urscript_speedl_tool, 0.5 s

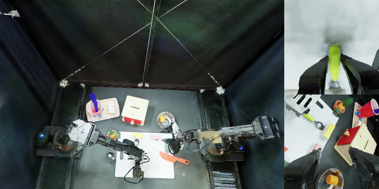R 182 1023 241, -77 63 10, -39 -59 71, 50. L 49 1197 145, -1 100 0, -100 -1 -2, 21. Camera 1219, 6 90 44, 100 -7 0

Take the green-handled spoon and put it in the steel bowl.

speedl(in_tool([0.007, 0.004, 0.002, 0.04, -0.02, -0.28]), a=5) # right
rq_move(55) # right
speedl(in_tool([-0.027, -0.019, -0.174, 0.74, 0.02, 0.50]), a=5) # left
rq_move(235) # left
